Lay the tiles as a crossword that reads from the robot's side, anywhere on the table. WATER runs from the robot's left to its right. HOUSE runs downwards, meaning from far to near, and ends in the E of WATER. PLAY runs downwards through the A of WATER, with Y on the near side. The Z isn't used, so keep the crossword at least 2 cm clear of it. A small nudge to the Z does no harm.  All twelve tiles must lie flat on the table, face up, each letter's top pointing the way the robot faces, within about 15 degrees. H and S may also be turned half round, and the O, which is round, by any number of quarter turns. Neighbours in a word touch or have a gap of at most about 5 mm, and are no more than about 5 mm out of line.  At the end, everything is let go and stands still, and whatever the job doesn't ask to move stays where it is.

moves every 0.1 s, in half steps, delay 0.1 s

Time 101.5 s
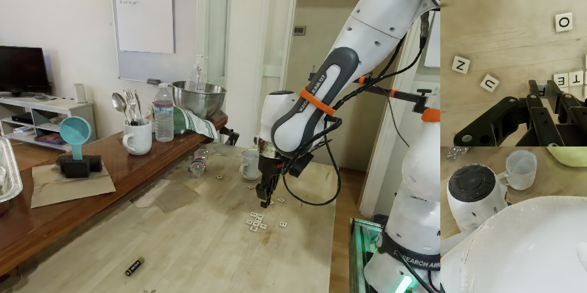C523 R543623430499600501447500415017e606473381

R433496461498490496490
R438498465498490496490
R445502469498492496490
R453504472498492496490
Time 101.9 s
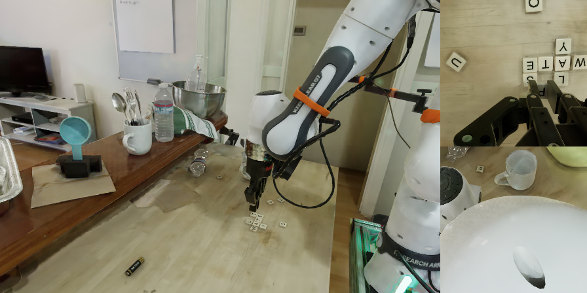C523 R534622424498600501454500411017e603473382

R464504480498496496490
R471506485498496496490
R474506488500496494490
R476506488501494496490
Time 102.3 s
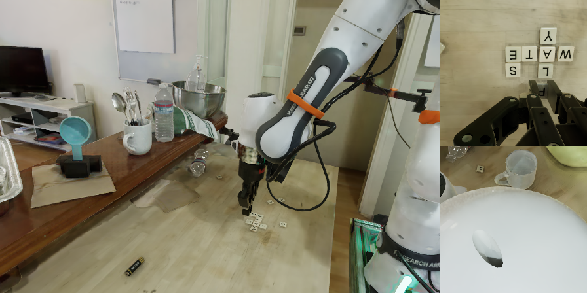C523 R529623420498600500458499409017e599474383

R481504492501496496490
R487506497
R493510502
R496514505
